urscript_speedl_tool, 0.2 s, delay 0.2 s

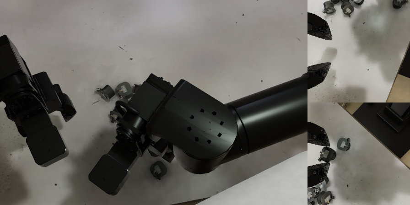R 2 770 157, 4 100 -2, -82 4 58, 36. L -203 739 198, -1 100 -5, -89 -3 -46, 50. Camera 827, 0 95 31, 100 0 0

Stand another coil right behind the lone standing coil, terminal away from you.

speedl(in_tool([0.007, 0.004, 0.019, -0.07, 0.00, -0.03]), a=5) # right
rq_move(187) # right
speedl(in_tool([0.000, 0.000, 0.000, 0.00, 0.00, 0.00]), a=5) # left
rq_move(116) # left
